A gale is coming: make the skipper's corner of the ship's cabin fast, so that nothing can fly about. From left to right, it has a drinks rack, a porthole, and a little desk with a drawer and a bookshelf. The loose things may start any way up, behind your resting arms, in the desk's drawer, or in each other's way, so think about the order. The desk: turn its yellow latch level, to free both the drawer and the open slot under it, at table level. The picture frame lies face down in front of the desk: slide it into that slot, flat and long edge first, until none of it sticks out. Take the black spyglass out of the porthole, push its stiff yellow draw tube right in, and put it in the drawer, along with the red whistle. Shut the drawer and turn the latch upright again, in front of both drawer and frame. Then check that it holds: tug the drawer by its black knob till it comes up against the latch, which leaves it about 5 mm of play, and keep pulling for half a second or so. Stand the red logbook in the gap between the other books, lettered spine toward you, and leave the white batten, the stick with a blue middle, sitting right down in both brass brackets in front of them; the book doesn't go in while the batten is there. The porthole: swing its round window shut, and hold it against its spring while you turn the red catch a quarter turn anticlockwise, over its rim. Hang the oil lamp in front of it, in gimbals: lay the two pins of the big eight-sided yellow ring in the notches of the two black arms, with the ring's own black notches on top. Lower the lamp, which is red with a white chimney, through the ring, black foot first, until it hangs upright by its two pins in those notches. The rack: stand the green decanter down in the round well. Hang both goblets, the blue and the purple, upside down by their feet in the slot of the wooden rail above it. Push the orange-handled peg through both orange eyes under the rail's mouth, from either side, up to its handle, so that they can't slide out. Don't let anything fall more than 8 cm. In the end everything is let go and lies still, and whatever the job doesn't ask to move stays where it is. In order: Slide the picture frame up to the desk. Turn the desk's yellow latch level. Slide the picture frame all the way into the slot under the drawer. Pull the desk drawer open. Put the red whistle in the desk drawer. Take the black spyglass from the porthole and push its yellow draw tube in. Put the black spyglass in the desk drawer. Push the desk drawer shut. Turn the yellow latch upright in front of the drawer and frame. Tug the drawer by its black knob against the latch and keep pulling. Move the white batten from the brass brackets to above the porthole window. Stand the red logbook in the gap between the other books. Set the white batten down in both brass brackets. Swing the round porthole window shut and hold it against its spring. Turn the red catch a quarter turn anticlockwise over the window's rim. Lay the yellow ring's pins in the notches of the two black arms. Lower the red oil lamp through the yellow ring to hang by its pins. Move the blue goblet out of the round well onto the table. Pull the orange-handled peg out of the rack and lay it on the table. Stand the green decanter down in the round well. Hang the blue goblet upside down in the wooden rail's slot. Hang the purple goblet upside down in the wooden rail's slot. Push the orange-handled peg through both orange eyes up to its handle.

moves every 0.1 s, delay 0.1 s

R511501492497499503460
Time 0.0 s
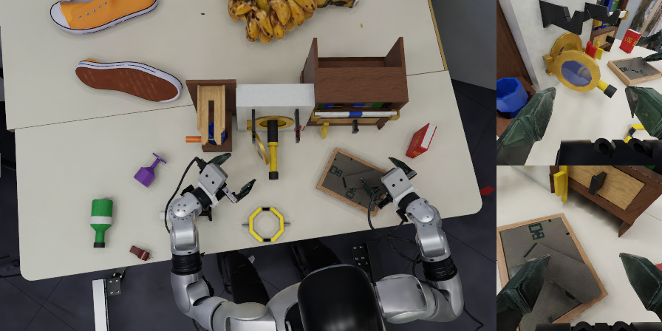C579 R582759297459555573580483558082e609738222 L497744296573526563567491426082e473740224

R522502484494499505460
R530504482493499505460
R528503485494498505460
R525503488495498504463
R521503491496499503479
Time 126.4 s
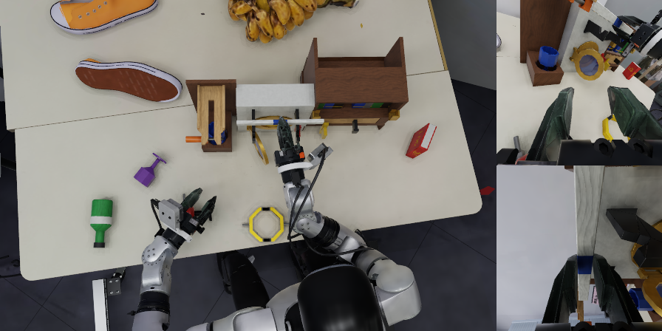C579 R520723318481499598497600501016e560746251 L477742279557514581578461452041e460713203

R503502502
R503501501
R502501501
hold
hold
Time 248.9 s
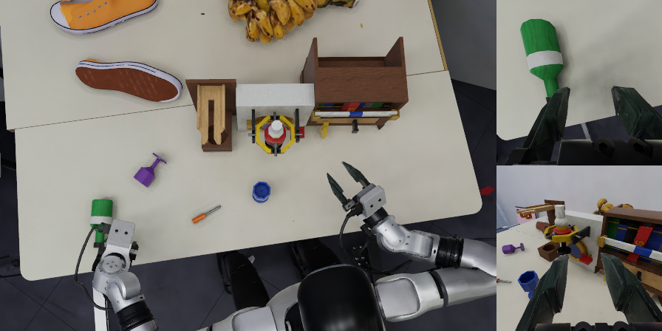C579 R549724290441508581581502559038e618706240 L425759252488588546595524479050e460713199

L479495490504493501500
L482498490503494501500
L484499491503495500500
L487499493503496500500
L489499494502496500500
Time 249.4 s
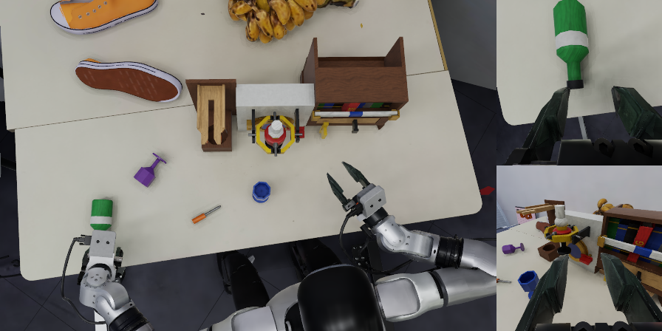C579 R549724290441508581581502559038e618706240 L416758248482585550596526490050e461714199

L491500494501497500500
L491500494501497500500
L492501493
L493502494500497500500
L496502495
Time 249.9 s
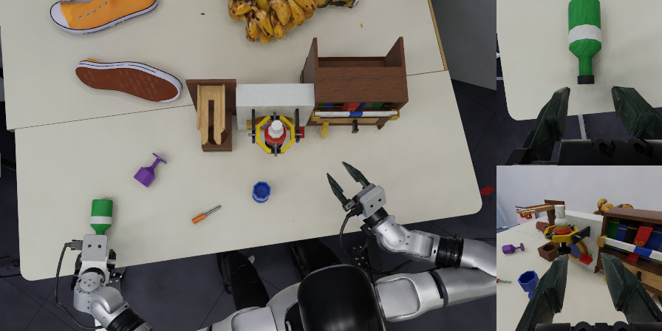C579 R549724290441508581581502559038e618706240 L413757246480583552596526495050e461715199

L498501497
L498501497
L499501497
L499501497
L499501497
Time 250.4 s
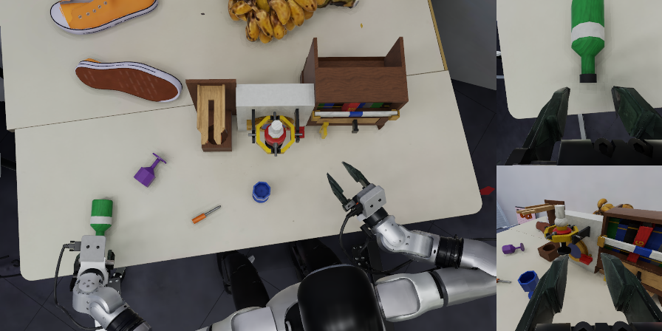C579 R549724290441508581581502559038e618706240 L412758246479583551596526496050e461715200

L499500498
L499500498
hold
hold
hold
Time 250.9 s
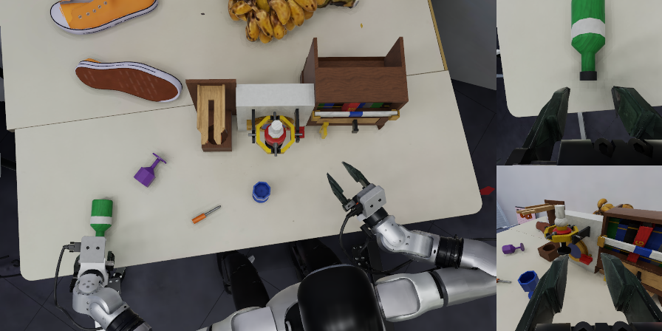C579 R549724290441508581581502559038e618706240 L412758245479584551596526496050e461715200

hold
L498507505
L497513509501500500500
L496517508
L497518503
L497516503
L498513503
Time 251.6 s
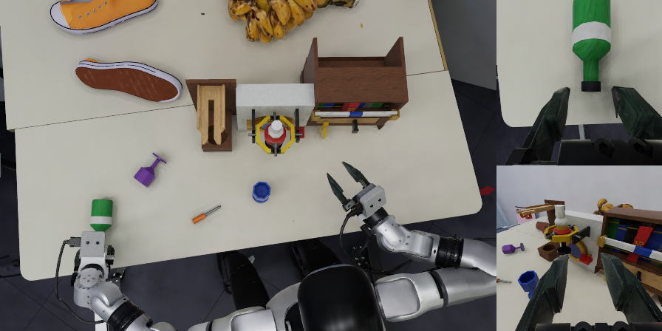C579 R549724290441508581581502559038e618706240 L410762249479582553596526497050e460718204

L498512502
L500509501
L500508502
L500508503
L500510504
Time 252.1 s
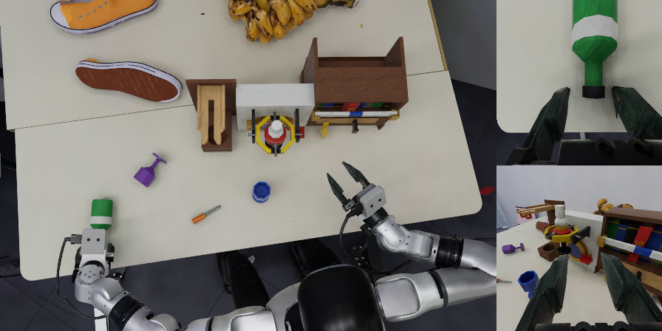C579 R549724290441508581581502559038e618706240 L409765250478583552596527498050e460720207

L501508502
L502506501
L502503501
L502502502500501500460
L502502502500501500460
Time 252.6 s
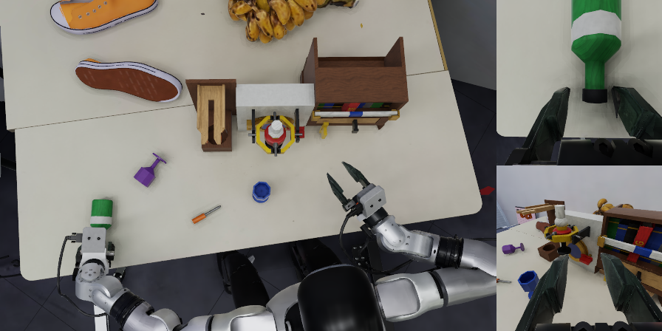C579 R549724291441508581581502559038e618706240 L409767251478583552596527498043e460721209

L502502502500501500473
L502502502500501500483
L502502502500501500483
L502502501500501500483
L502501501
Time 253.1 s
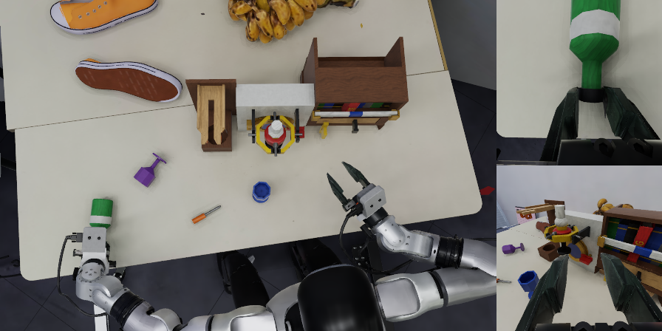C579 R549724291441508581581502559038e618706240 L409767251478583552596527497027e460721209

L502501500
L501501499
hold
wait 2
L500490499
L500478499
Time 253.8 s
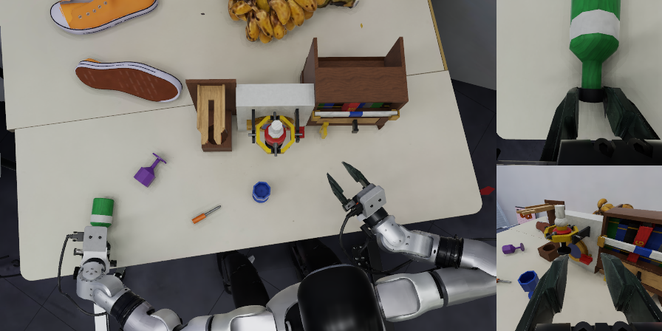C579 R549724291441508581581502559038e618706240 L409767251478583552596528496027e460721209

L504470505496504504490
L506463513493508509490
L510467517490511512490
L511473516488512513490
L511479514487513513490
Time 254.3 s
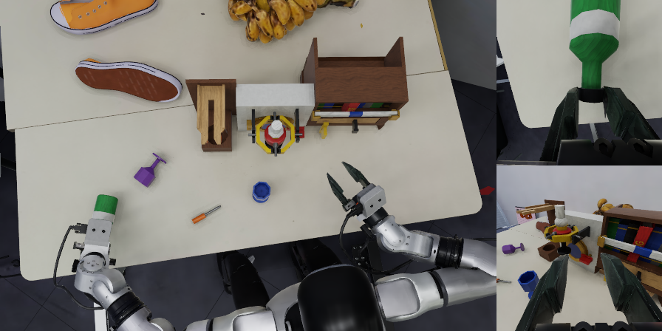C579 R549724291441508581581502559038e618706240 L413757253477587543593533484027e459714206

L509480511486513515490
L510481510486513515490
L510482510487514515490
L509483510488514514490
L508483508488515515490
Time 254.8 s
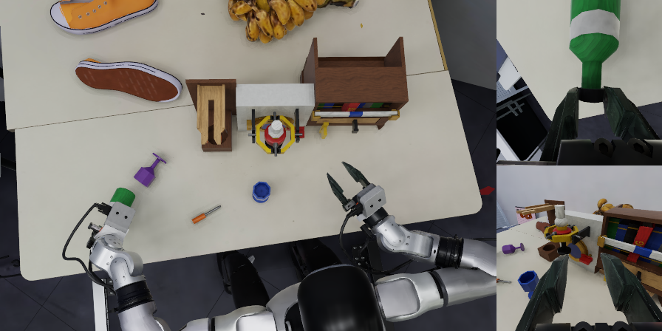C579 R549724291441508581581502559038e618706240 L420751259469590530580542457027e459708209

L507483508488515515490
L507484507488515516490
L506484508488515516490
L505484507488515516490
L504484507489515516490
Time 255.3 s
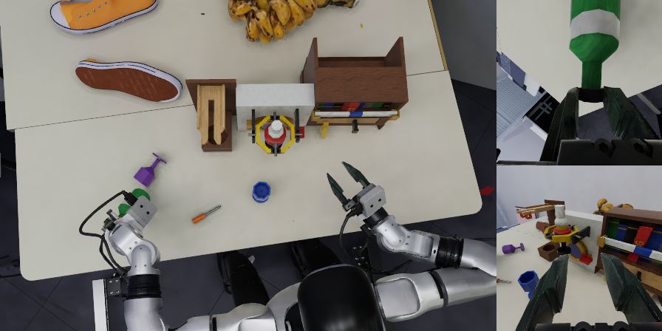C579 R549724291441508581581502559038e618706240 L426747263459589521558543431027e459705211

L504485506490515516490
L504485507490516516490
L504484508491516516490
L504484508491516516490
L504485508491516516490
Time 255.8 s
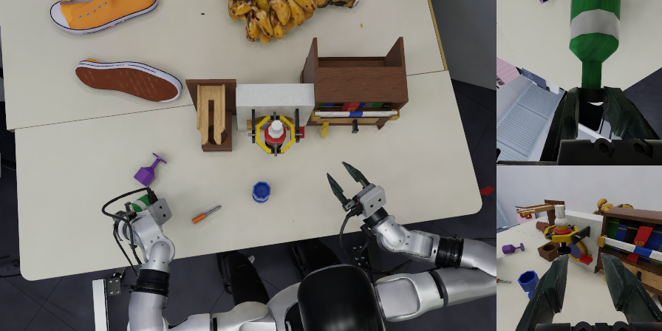C579 R549724291441508581581502559038e618706240 L431745265448584517532537413027e459704213

L503485508492517517490
L503486508492517517490
L503487508492517516490
L503487509492517516490
L503487509492517516490
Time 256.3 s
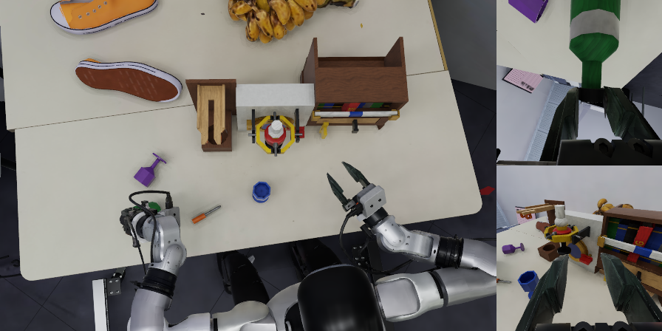C579 R549724291441508581581502559038e618706240 L435744266436575518502525403027e459703213

L503487509493517516490
L502488508493517517490
L502490508493517517490
L501494507494515515490
L500497506495512513490
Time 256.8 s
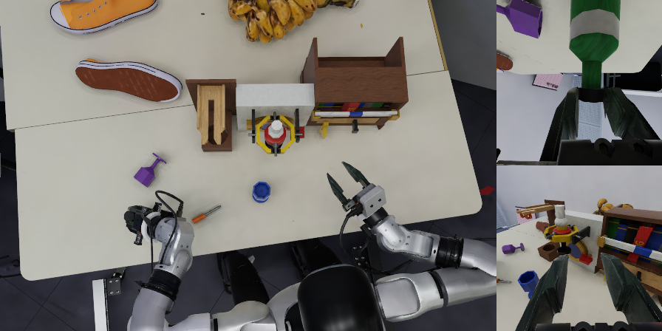C579 R549724291441508581581502559038e618706240 L438743268428564525474508404027e459703213

L499498506496511512490
L499497506499508508490
L499495506501504505490
L499494505502502502490
L498493505502501502490
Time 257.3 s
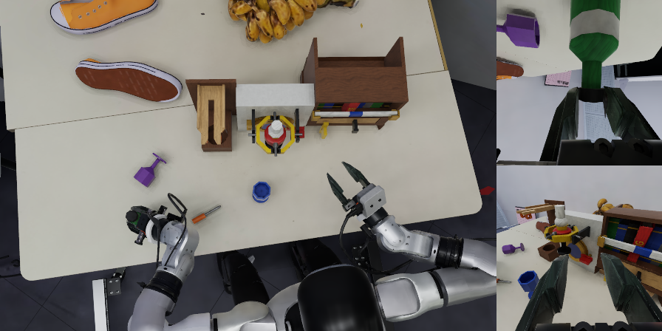C579 R549724291441508581581502559038e618706240 L439746268425559529463499407027e459704212

L498492504503501502490
L498492504503500502490
L498493504503500502490
L499495503
L499497502
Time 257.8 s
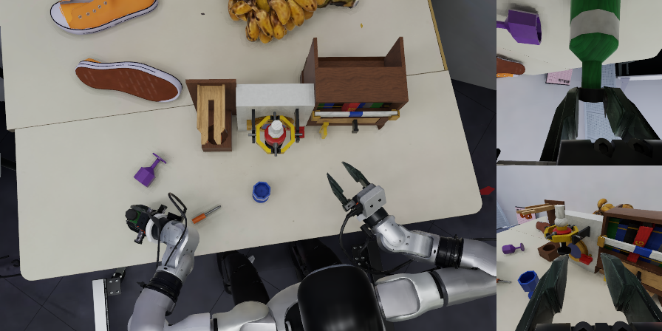C579 R549724291441508581581502559038e618706240 L438744269424557531462499407027e459704212

L500498501
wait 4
L501501500
L502502500500499501490
L501504500
L500507499
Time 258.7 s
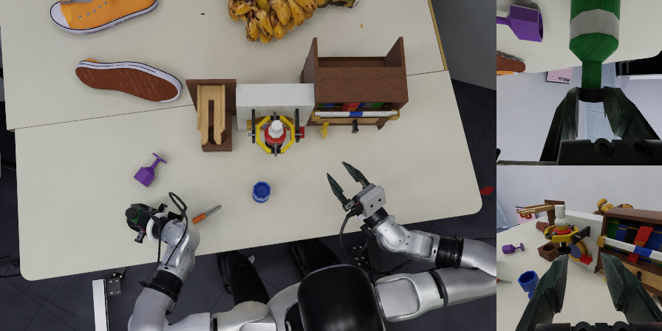C579 R549724291441508581581502559038e618706240 L439744269423556532462501407027e459705213

L499509498
L499510498
L499507498
L498505497
L499503497498499500514
